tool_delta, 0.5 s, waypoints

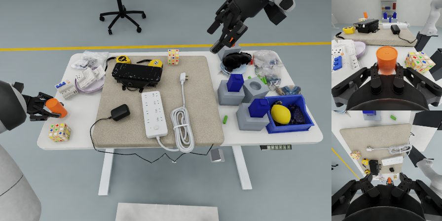R 135 314 446, -50 87 2, -4 0 -100, 85. L -477 646 420, 86 50 9, 10 0 -99, 45. Camera 691, 0 84 54, 100 0 0

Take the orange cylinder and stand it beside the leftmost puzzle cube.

R500500500500500500501 L487501509500500500460
